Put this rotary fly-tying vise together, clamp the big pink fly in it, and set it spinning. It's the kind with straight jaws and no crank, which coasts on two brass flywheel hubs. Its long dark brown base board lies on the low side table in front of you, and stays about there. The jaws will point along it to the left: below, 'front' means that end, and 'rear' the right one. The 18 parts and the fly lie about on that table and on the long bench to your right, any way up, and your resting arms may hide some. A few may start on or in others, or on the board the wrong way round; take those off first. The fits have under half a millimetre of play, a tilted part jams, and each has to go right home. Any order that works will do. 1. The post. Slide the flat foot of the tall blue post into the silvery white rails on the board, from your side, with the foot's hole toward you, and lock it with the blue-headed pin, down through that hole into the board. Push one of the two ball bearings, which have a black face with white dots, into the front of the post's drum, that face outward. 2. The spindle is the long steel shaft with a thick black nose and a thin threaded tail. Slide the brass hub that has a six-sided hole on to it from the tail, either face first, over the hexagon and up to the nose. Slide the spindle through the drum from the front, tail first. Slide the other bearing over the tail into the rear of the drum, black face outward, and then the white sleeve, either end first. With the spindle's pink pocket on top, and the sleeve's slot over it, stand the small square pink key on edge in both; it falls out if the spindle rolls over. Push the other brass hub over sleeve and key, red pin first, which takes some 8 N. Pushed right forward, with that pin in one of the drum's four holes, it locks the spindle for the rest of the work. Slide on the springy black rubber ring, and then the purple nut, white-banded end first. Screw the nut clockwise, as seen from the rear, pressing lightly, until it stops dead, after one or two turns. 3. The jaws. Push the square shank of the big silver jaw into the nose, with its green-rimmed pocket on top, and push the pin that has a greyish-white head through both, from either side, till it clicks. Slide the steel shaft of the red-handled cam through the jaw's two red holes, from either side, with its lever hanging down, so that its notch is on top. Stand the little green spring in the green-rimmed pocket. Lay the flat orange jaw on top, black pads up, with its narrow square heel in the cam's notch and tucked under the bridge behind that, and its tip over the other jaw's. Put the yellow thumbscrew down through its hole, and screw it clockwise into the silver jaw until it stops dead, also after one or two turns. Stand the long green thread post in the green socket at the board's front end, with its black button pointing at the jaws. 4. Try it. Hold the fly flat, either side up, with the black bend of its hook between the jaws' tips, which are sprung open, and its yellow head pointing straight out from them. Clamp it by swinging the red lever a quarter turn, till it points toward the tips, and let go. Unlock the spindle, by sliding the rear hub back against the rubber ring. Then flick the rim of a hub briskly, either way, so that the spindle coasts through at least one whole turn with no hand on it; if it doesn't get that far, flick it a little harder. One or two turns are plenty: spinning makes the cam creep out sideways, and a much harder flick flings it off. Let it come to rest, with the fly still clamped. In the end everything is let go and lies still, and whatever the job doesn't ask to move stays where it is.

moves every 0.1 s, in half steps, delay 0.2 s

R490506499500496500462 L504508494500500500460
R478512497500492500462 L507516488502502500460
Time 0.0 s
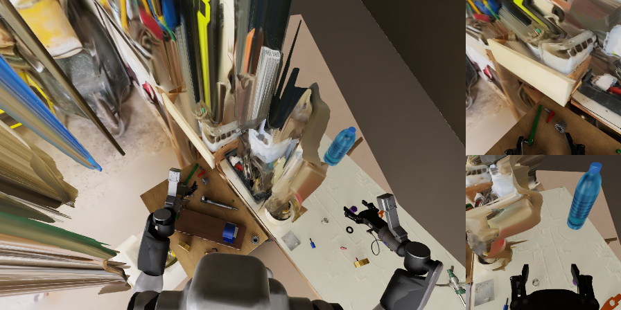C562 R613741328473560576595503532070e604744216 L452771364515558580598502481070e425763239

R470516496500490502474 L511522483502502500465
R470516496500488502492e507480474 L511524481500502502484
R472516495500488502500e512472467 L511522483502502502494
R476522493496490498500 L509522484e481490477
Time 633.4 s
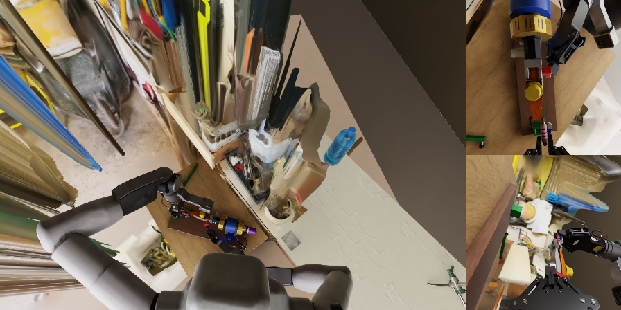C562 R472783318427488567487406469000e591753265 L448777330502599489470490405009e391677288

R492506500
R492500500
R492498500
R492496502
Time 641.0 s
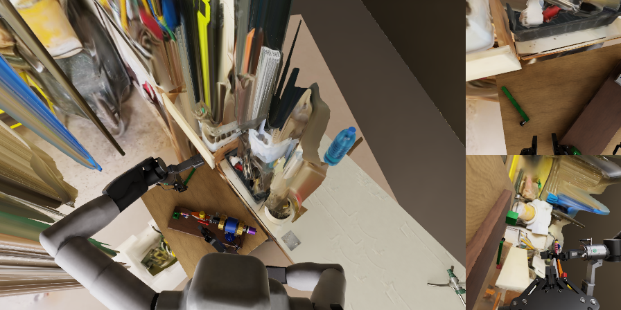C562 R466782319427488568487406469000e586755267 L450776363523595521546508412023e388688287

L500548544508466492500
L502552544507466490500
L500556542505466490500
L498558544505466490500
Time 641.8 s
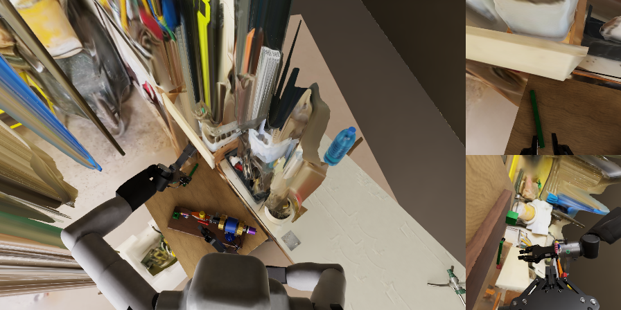C562 R466782319427488568487406469000e586755267 L449793380521589541581507441023e393703292

L503526514502488496500
L501520512500494500500
L503520512500496500500
L503520512
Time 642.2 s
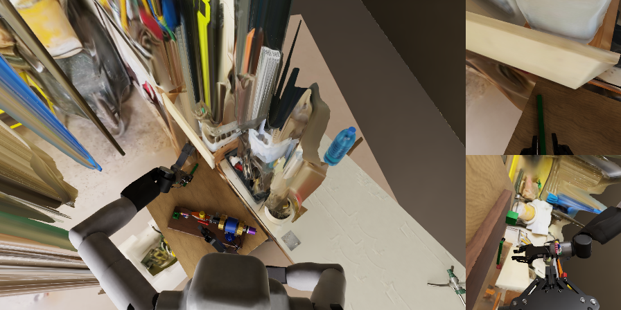C562 R466782319427488568487406469000e586755267 L449798384520587545587506451023e395708293

L500518508500496498500
L500516508
L500516508500496500500
L502516508
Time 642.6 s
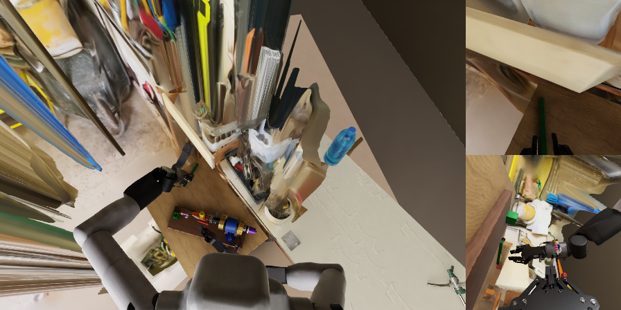C562 R466782319427488568487406469000e586755267 L450801387519587546588505453023e397710295

L504514508
L502508504
L500504500
hold
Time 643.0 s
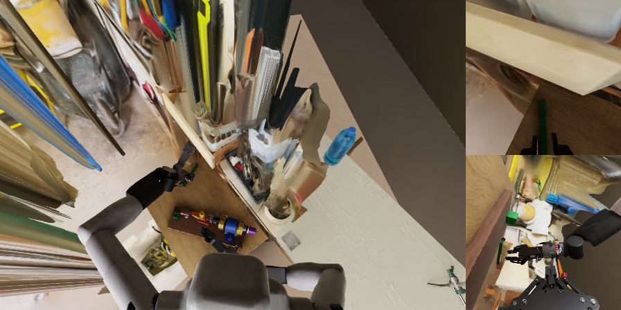C562 R466782319427488568487406469000e586755267 L450803388519587547589505454023e399711296

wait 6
L500512508502498500495
L503522512502498500495
L502522508
L502518508
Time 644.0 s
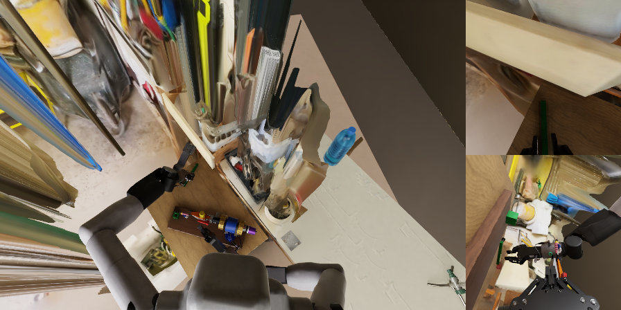C562 R466782319427488568487406469000e586755267 L450805389518586547589506455021e399712296

L502516508
L504514506
L504512504
L502512504
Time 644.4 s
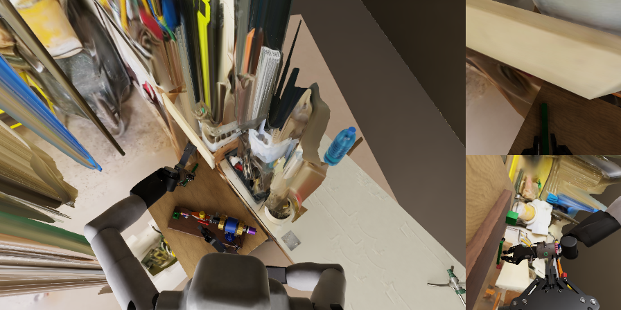C562 R466782319427488568487406469000e586755267 L451808391518586548589506455019e402714298

L502510504
L502508502
L502506502
L502504500
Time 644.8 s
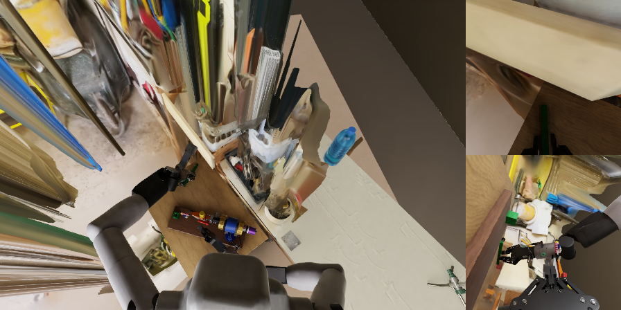C562 R466782319427488568487406469000e586755267 L451810392518586548589506455019e403715299

L500502500500500500493
L500502500500500500493
L500502500500500500495
hold
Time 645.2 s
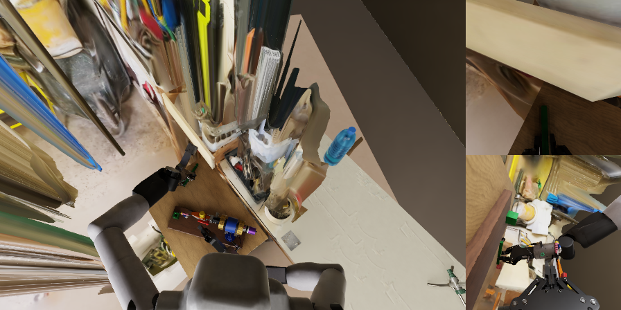C562 R466782319427488568487406469000e586755267 L451811392518586548589506455015e404715299

hold
hold
L502502498500500500488
L502502498500500500488
L500500498500500500491
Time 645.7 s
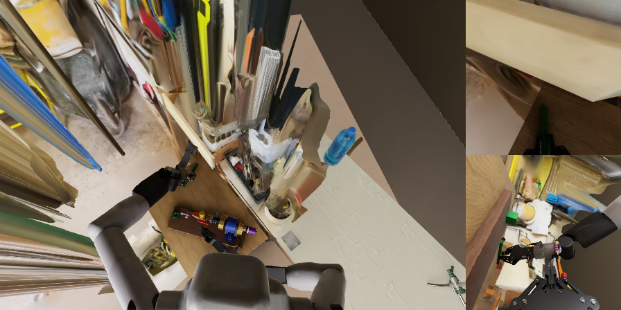C562 R466782319427488568487406469000e586755267 L451811392518586548589506455012e404715299

L500500498498500500491
L502500498498500500491
L500500500
L500502500
hold
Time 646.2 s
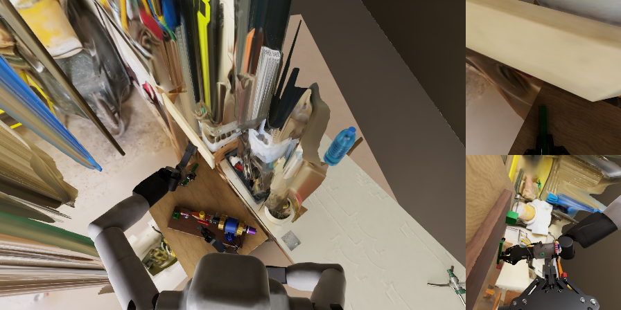C562 R466782319427488568487406469000e586755267 L451811392518586547589506455011e404715299

hold
hold
L498470496500502502491
L496438494
L484426493507514512491
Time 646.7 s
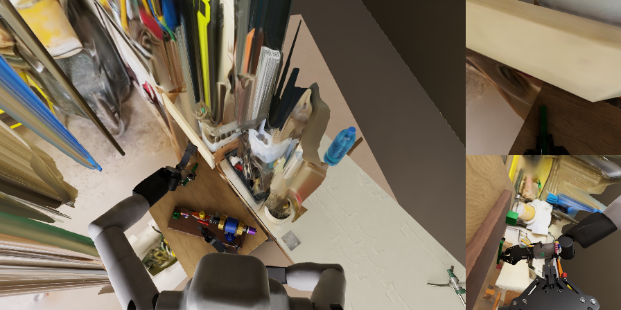C562 R466782319427488568487406469000e586755267 L451810392518586547589506455011e403714299

L473430489511524521491
L469446480509526526491
L469454480509526526491
L469456480509528526491
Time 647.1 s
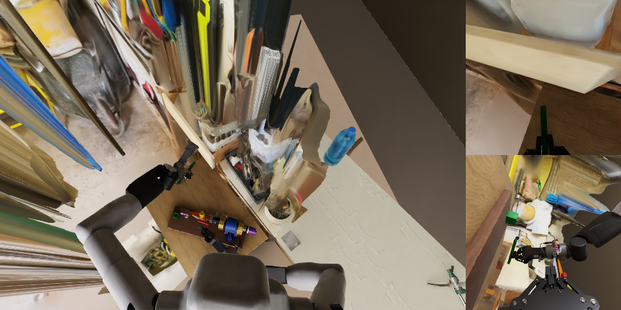C562 R466782319427488568487406469000e586755267 L447798389514586549582517445011e398707296

L469456480509528526491
L469456480509526526491
L469458478509526526491e472478467
L471460477511526525491e472480465
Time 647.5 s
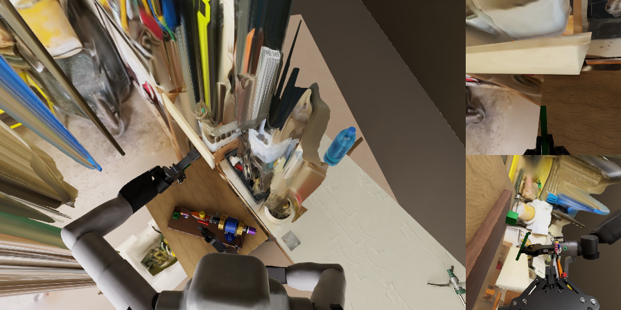C562 R466782319427488568487406469000e586755267 L441790385508585552564536432011e392701291

L473462477509526524491
L475464477509526526491
L475464477509526526491
L479468475509526526491
